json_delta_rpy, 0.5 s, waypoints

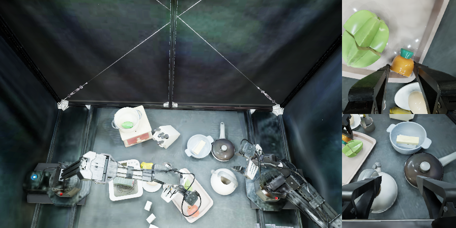R 99 -297 137, 26 66 -70, 91 -42 -6, 59. L -10 -20 29, 0 1 -100, -80 59 1, 33. Camera -222 1 1247, 44 0 -90, 2 -100 2

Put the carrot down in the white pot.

{"right": {"position": {"x": -0.1, "y": 0.1, "z": 0.1}}, "left": {"position": {"x": 35.7, "y": 25.1, "z": 102.7}, "rotation": {"roll": -5.4, "pitch": -1.6, "yaw": 25.5}, "grip": 0.00}}
